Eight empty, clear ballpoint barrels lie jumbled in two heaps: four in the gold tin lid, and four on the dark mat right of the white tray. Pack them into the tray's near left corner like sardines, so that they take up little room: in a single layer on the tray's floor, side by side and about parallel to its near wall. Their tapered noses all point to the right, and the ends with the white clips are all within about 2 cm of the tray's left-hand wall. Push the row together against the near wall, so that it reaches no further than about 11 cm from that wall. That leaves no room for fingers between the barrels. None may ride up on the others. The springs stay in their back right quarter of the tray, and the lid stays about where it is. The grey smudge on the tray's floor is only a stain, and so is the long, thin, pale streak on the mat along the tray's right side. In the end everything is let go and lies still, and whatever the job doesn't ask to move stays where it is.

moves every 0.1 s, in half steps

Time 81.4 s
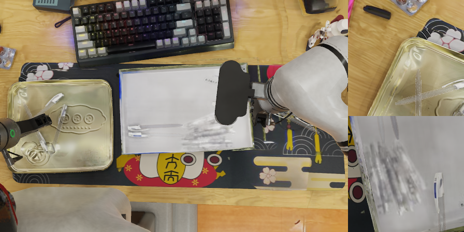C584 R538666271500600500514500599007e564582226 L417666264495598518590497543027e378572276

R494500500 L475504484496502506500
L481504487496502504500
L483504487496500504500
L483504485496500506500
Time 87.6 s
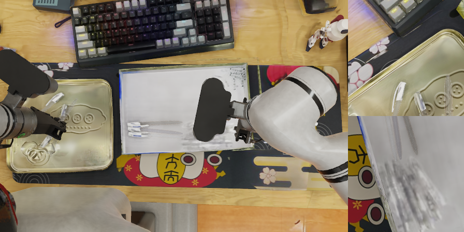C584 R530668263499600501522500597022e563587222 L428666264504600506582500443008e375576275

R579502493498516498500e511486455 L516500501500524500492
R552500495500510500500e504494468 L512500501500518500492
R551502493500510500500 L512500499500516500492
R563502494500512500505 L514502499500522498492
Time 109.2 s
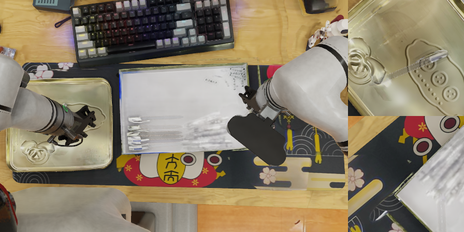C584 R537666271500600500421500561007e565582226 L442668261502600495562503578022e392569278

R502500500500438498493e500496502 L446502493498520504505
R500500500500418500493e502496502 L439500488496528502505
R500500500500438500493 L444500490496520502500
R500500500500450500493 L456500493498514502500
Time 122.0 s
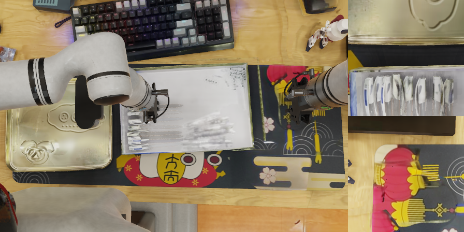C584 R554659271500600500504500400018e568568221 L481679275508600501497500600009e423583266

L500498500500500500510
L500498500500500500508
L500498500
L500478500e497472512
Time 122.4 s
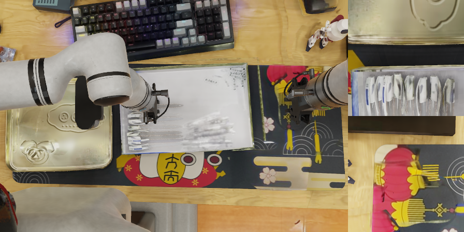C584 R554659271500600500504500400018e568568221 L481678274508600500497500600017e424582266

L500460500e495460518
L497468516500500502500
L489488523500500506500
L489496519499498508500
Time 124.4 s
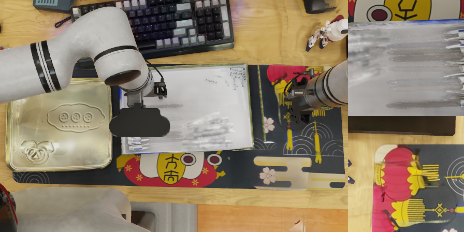C584 R554659271500600500504500400018e568568221 L478674281500600500400500500050e429575265

hold
L500512500
L500524500
L500526496
L500522494
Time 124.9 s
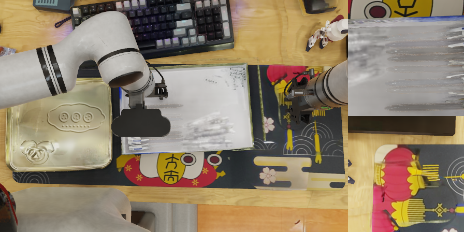C584 R554659271500600500504500400018e568568221 L478677281500600500400500500050e430577264

L501512486
L500504476
L500500472
L499500478
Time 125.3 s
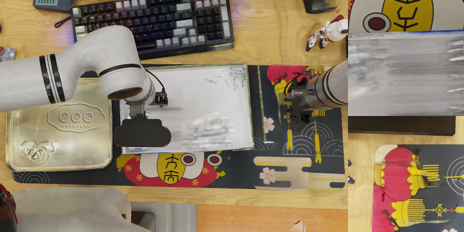C584 R554659271500600500504500400018e568568221 L478678277500600500400500500050e429577264

L501500484
L501500490e502484504
Le502484504
hold
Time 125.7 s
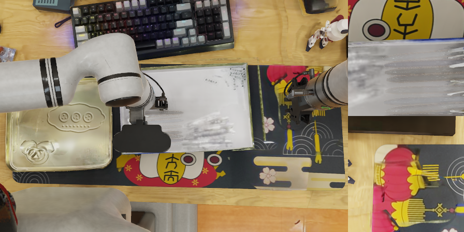C584 R554659271500600500504500400018e568568221 L478678275500600500400500500050e429575265

L502496506
L501494512
L499464510
L500436502
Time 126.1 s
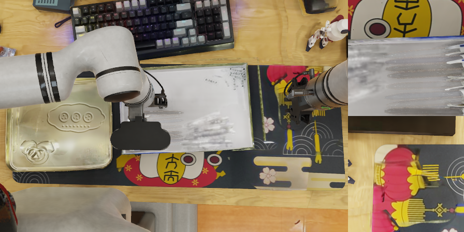C584 R554659271500600500504500400018e568568221 L477676276499600500400499500050e429574265

L502420504
L500420506
L500452506
L500484506
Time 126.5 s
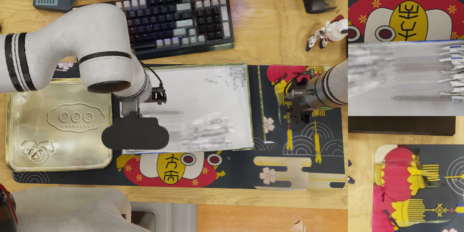C584 R554659271500600500504500400018e568568221 L478662276500600500400500500050e427565268

hold
hold
hold
hold
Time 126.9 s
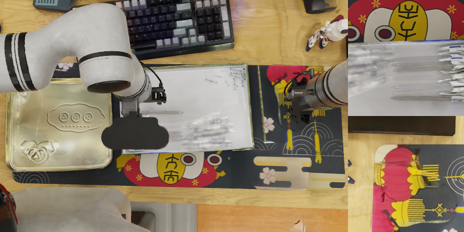C584 R554659271500600500504500400018e568568221 L478662276500600500400500500050e427565268

hold
hold
hold
hold
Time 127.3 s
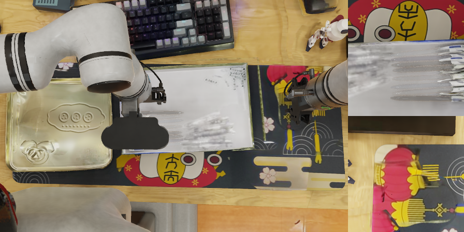C584 R554659271500600500504500400018e568568221 L478662276500600500400500500050e427565268

hold
hold
hold
hold
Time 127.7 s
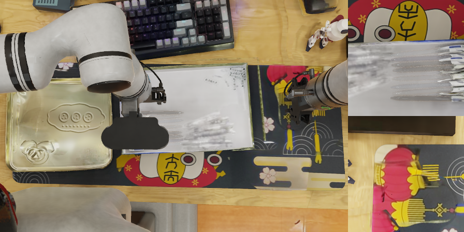C584 R554659271500600500504500400018e568568221 L478662276500600500400500500050e427565268

done
